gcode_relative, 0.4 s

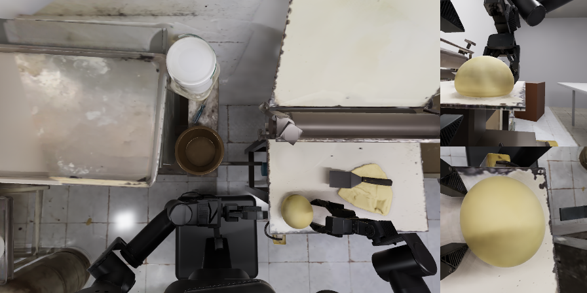R 143 -357 11, 5 42 -91, 99 -12 0, 65. L 155 -185 46, 0 -100 0, -1 0 -100, 103. Camera 302 7 931, 11 -2 -99, 0 -100 2

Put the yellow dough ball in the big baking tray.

T1 G91 G1 X2.4 Y8.7 Z0.1 A0.6 B0.2 C0.8 S64.5
